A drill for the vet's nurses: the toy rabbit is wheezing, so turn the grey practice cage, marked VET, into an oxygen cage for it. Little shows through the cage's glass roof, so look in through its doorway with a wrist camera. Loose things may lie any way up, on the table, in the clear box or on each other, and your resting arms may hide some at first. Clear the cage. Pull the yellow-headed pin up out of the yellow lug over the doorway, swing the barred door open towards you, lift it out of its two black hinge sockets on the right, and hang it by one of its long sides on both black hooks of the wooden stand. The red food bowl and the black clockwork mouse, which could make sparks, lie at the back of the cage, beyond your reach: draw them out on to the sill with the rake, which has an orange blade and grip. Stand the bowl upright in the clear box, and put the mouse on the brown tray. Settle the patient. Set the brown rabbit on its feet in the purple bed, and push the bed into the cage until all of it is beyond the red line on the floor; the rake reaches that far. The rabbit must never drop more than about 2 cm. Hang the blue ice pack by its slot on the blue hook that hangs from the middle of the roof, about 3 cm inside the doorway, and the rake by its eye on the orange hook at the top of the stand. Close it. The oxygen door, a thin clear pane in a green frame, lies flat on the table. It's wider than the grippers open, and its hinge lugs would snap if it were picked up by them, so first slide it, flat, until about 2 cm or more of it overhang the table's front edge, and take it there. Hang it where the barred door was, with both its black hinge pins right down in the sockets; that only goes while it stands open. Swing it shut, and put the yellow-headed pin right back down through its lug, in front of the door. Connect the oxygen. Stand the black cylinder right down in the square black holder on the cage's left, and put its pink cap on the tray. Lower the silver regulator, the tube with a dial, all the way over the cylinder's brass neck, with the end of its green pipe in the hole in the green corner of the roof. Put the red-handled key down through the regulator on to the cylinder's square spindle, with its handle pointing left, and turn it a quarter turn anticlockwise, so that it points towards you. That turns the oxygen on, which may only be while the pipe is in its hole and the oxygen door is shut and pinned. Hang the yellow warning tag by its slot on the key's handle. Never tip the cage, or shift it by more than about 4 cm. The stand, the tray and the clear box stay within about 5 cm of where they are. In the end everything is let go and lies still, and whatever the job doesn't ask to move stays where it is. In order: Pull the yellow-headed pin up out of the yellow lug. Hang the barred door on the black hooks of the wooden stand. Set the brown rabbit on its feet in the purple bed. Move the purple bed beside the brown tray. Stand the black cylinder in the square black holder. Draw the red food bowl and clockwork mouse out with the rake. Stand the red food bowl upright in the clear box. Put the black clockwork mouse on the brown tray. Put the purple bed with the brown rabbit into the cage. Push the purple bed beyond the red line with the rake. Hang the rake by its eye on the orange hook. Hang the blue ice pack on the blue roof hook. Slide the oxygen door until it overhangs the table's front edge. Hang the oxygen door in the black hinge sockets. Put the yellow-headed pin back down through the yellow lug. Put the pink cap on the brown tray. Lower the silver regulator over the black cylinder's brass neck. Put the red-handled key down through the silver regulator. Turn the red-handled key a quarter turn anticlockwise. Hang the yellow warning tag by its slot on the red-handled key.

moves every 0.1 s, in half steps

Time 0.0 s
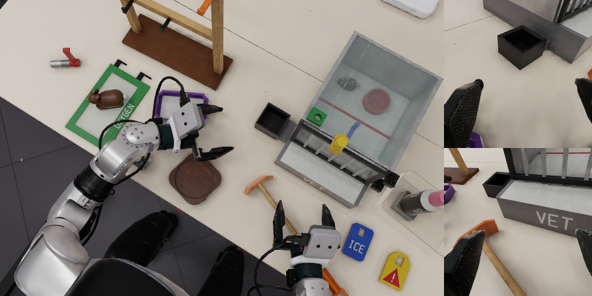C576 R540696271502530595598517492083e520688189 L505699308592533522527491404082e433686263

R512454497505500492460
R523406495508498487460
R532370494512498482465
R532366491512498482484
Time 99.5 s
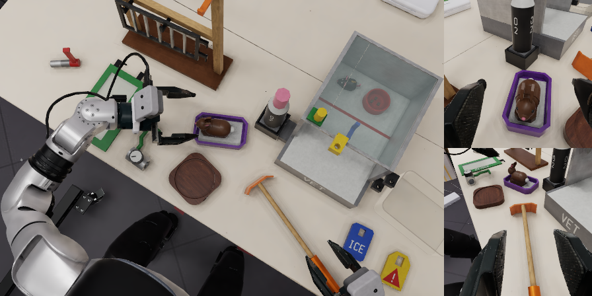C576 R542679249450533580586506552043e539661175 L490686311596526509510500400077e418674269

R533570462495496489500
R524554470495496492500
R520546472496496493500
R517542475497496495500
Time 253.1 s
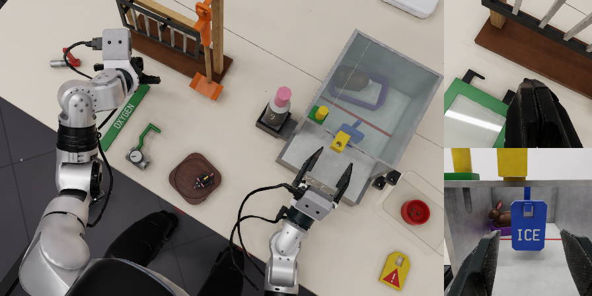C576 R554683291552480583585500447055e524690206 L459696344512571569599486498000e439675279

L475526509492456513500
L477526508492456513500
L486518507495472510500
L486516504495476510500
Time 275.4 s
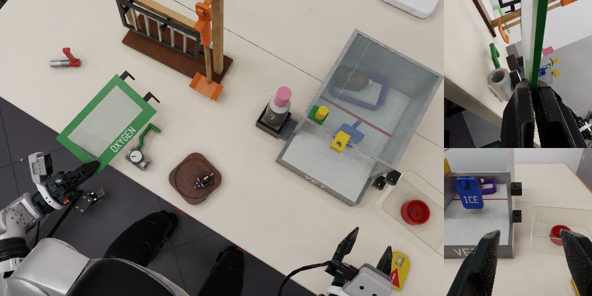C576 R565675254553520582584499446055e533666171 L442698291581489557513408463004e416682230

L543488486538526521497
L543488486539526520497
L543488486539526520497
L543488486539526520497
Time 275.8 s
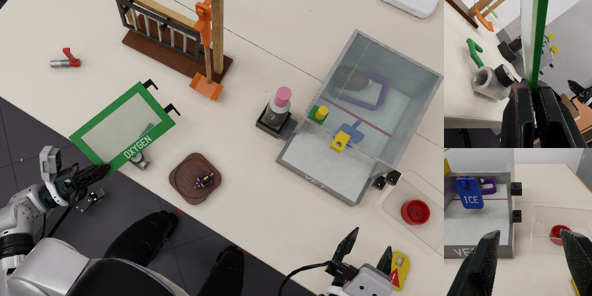C576 R565675254553520582584499446055e533666171 L449696289590487542516420442004e416682231

L543488486539526520497e487492509
L543490486539524520497e485490510
L543488486538524518497
L543484486539522515497
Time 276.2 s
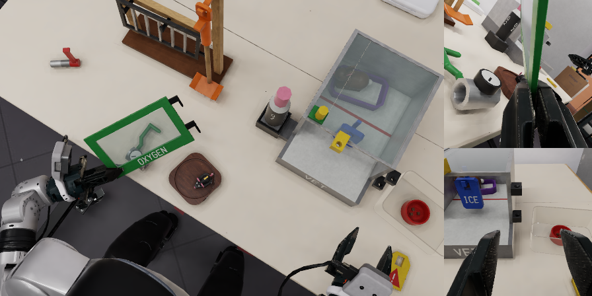C576 R565675254553520582584499446055e533666171 L455694286596490527514436424004e414681233

L542488487538524518497
L542488487541526519497
L543488486541526519497e487492520
L543488486541524519497e483488521
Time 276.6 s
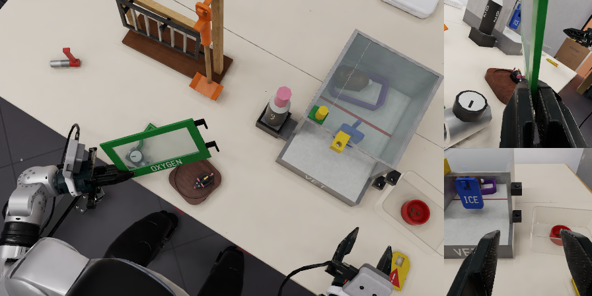C576 R565675254553520582584499446055e533666171 L461692284599496511508457410004e413681235

L556488487541524519497
L569488488540522517497
L581490492533518514497
L586492496527514511497
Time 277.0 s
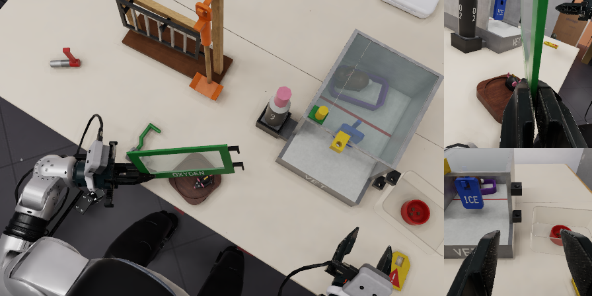C576 R565675254553520582584499446055e533666171 L472689283600504499500476403004e413681240

L590494499521512510497
L561498498513508508497
L561498498510506505497
L570496502510504505497
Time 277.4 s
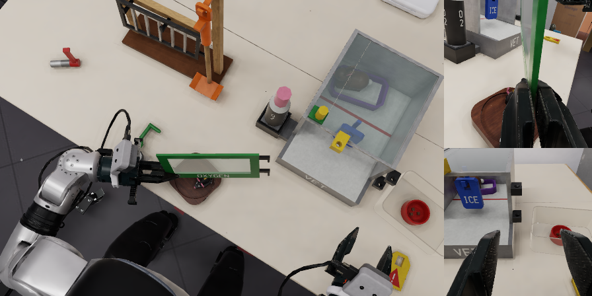C576 R565675254553520582584499446055e533666171 L484689283599508494496483402004e416683245

L588492502512506504497
L564496499508504505497
L564498499508504505497
L572496501509504503497
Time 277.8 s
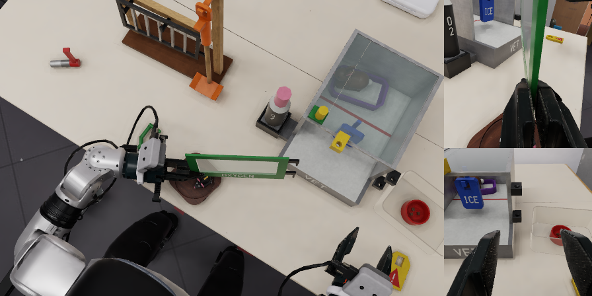C576 R565675254553520582584499446055e533666171 L495688283599511492493487401004e421686251

L589490501513506501497
L564496499508502502497
L563500502508502505497
L573496502509502503497
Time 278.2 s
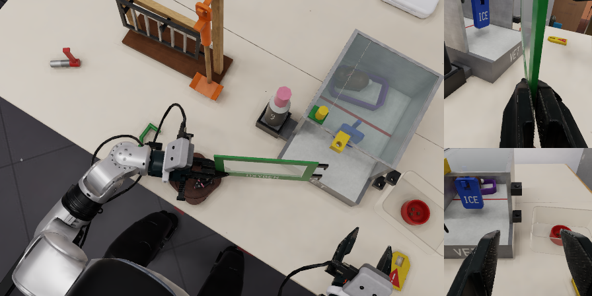C576 R565675254553520582584499446055e533666171 L507688283599513490491490401004e429687257

L590490503513504501497
L565496501509504503497
L563496502509504503497
L567494504511504502497
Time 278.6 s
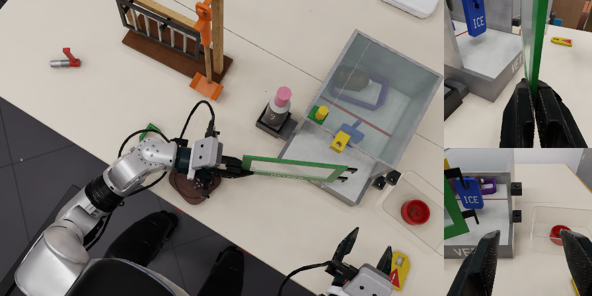C576 R565675254553520582584499446055e533666171 L517688284598516487488493401004e436688262

L574488504512504500497
L565492501510502501497
L546490501510502501497
L539490498509502499497
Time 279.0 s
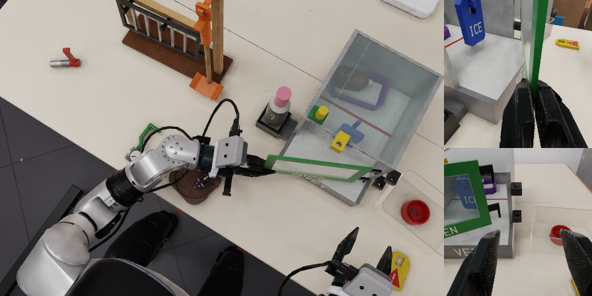C576 R565675254553520582584499446055e533666171 L527688284597518486487495401004e445687265

L537490498508502497497
L537490498509500496497
L532486498509502496497
L531484499511502495497
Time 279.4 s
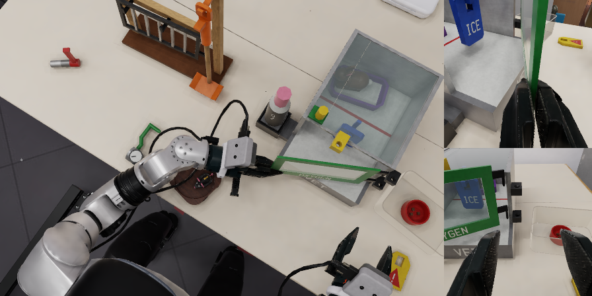C576 R565675254553520582584499446055e533666171 L530690284597520486487496401004e448686266

L529484497508502495497
L531484496508502495497
L531482496508502495497
L525480498511502495497
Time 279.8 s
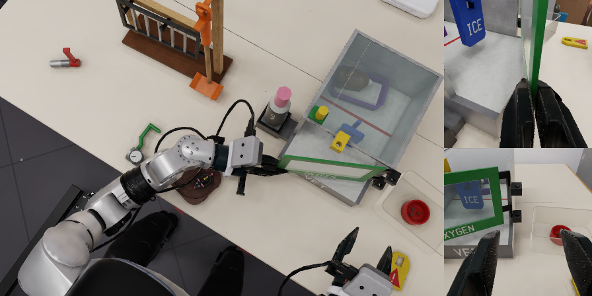C576 R565675254553520582584499446055e533666171 L533691285597520487488496401004e450686266

L520478494510502493497
L518476491508504495497
L518476491508504495497
L518476491508504495497
L518476491508504495497
L518476491508504495497
L518476491508504495497
L518476491508504495497
L518476491508504495497
L518476491508504495497
L516476492508504495497
L518476491508504495497
L518476491507504493497
L518476491507504493497
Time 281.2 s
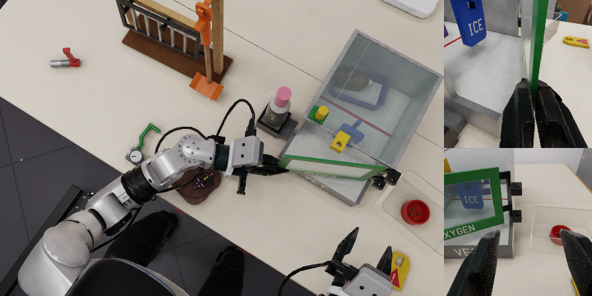C576 R565675254553520582584499446055e533666171 L533691285597520487488496401004e450686267

L518476491508504495497
L518476491508504495497
L518476491508504495497
L518476491508504495497
L518476491508504495497
L518476491508504495497
L518476491508504495497
L518476491508504495497
L512474492508504495497
L507474496508504495497
L505474497508504495497
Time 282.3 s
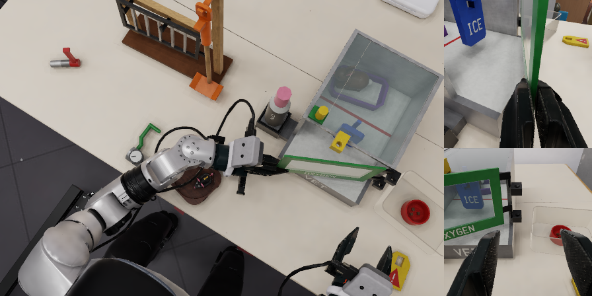C576 R565675254553520582584499446055e533666171 L533691285597521487487497401004e450686267

L503474498507504493497
L499474503507502493497
L499474503507502493497
L504472502507502493497
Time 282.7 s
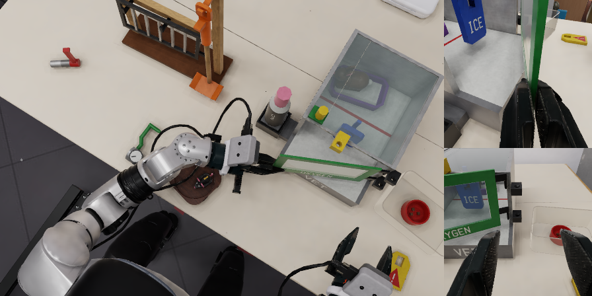C576 R565675254553520582584499446055e533666171 L531691285597521486486497401004e448686267

L509472499506502494497
L516474495505500492497
L522476493505500492497
L525476491507502493497
